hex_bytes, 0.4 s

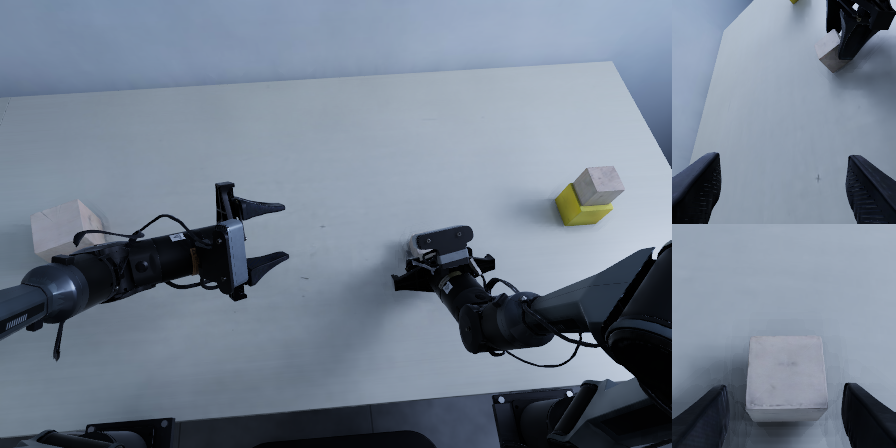R 160 662 287, -14 66 74, 98 -2 20, 63. L -86 538 265, 81 40 43, 4 69 -72, 69. Camera 694, 0 89 46, 100 0 0

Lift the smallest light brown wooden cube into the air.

8008008008017FD810BA1800800800800800800515
